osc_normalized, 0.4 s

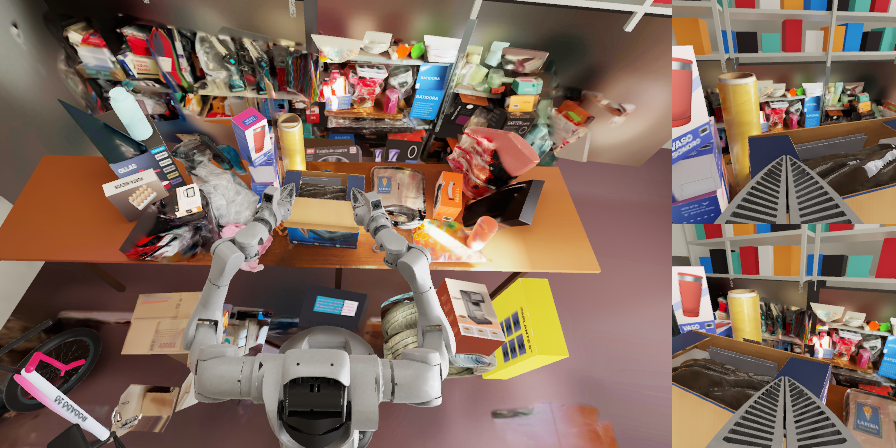R 659 -96 375, 88 33 -33, 35 -94 0, 0. L 673 132 376, 90 -29 -33, -30 -95 1, 0. Camera -113 -27 1400, 53 0 -85, 2 -100 2

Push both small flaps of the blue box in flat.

[-0.024, 0.006, 0.059, 0.000, 0.000, 0.000, 1.00, -0.004, 0.008, 0.054, 0.000, 0.000, 0.000, 1.00]
